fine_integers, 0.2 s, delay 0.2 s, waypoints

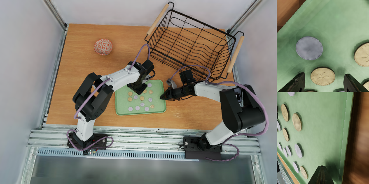R 250 -95 13, -9 74 -67, 7 -67 -74, 0. L 291 57 18, -2 1 -100, -59 -81 0, 44. Camera 16 48 823, 31 0 -95, 3 -100 1
25022,-9505,1347,-23030,-1256,707,0,29142,5678,1795,-29795,9776,374,4353

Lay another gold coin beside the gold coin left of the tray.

24901,-10070,485,-23474,-1139,719,0,29598,6099,1554,-29798,9607,288,4397
